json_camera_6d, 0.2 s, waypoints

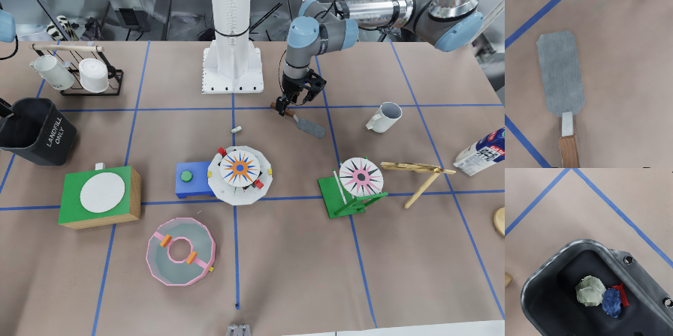R -705 -164 709, -4 42 91, -74 -63 25, 55. L 132 -226 910, -1 43 90, -62 70 -34, 75. Camera 823, 4 -41 -91
{"right": {"position": [-0.705, -0.164, 0.709], "rotation": [-0.674, 0.659, -0.334, -0.737, -0.627, 0.251], "gripper": 0.055}, "left": {"position": [0.132, -0.226, 0.910], "rotation": [0.781, 0.565, -0.266, -0.624, 0.701, -0.344], "gripper": 0.075}}

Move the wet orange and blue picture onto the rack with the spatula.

{"right": {"position": [-0.706, -0.163, 0.709], "rotation": [-0.674, 0.659, -0.334, -0.737, -0.627, 0.251], "gripper": 0.056}, "left": {"position": [0.156, -0.254, 0.916], "rotation": [0.864, 0.473, -0.173, -0.502, 0.779, -0.375], "gripper": 0.076}}
